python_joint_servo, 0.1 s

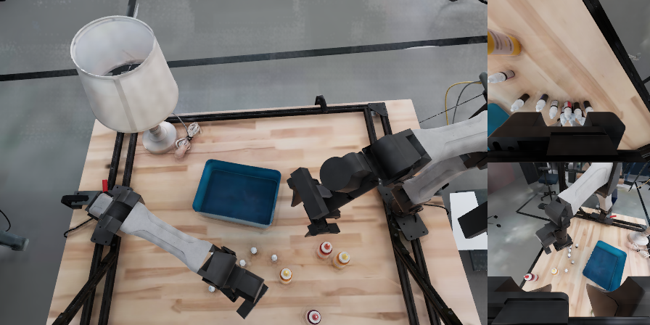R joints 0 76 86 -50 0 -1, -109 -132 296, -25 71 -66, 94 33 1, 72. L joints -14 135 116 -72 1 13, -185 88 63, -1 1 -100, -75 66 1, 24. Camera -315 -61 1001, 45 8 -89, 0 -100 -9
right.servo_j([0.001, 1.335, 1.499, -0.881, -0.007, -0.018])
right.gripper.move(0.072)
left.servo_j([-0.248, 2.348, 2.027, -1.252, 0.011, 0.235])
left.gripper.move(0.024)

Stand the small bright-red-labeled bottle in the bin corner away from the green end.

left.servo_j([-0.244, 2.342, 2.032, -1.240, 0.019, 0.214])
left.gripper.move(0.025)
